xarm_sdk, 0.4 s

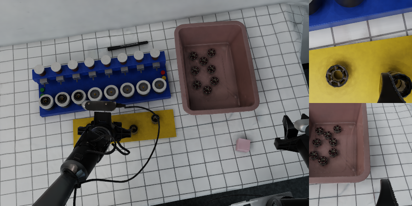R 209 -330 234, 82 -12 -56, -13 -99 1, 37. L 330 127 63, 39 -12 -91, -26 -96 1, 34. Camera 99 40 953, 29 -6 -95, -21 -98 0
right.set_servo_cartesian([208.7, -329.9, 234.2, 178.6, -56.0, -6.5])
right.set_gripper_position(315)
left.set_servo_cartesian([329.7, 127.2, 62.6, 179.4, -24.3, -14.9])
left.set_gripper_position(286)

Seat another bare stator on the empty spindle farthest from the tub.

right.set_servo_cartesian([208.8, -330.0, 234.0, 178.7, -55.9, -6.6])
right.set_gripper_position(320)
left.set_servo_cartesian([328.8, 128.4, 54.7, 179.6, -23.4, -15.2])
